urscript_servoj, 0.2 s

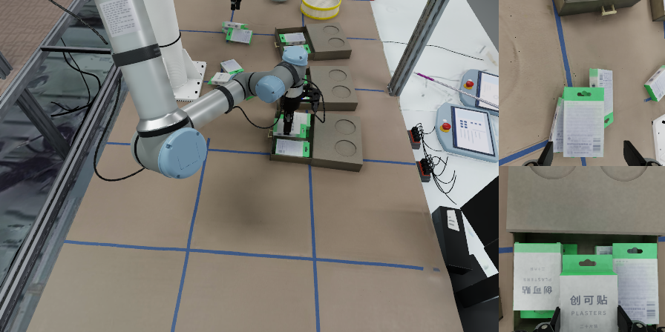R joints 45 -69 96 -82 117 59, 504 -321 76, 2 0 -100, -6 -100 0, 72. L joints -32 -71 -109 -158 -124 -68, 239 431 111, -8 -43 -90, -18 -88 44, 87. Camera 410 -1151 985, -3 57 -82, 100 6 0
servoj([0.7778, -1.1979, 1.6810, -1.4363, 2.0466, 1.0349]) # right
rq_move(46) # right
servoj([-0.5530, -1.2362, -1.9083, -2.7596, -2.1578, -1.1867]) # left
rq_move(2) # left

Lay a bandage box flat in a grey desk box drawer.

servoj([0.7800, -1.1911, 1.6742, -1.4375, 2.0475, 1.0395]) # right
servoj([-0.5450, -1.2281, -1.9154, -2.7610, -2.1507, -1.1887]) # left
rq_move(1) # left
